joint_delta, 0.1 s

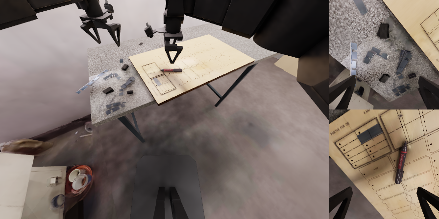R joints -91 7 92 -51 -92 49 90, 659 -10 148, 0 -1 -100, 100 4 0, 99. L joints 98 -33 -100 55 99 7 -89, 711 282 177, 0 -1 -100, -26 -96 1, 99. Torso joints 40. Base. Camera 222 25 385, 51 -1 -86, -1 -100 0

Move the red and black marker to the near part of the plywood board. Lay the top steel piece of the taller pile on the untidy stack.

R500500500500500500500499 B510501498
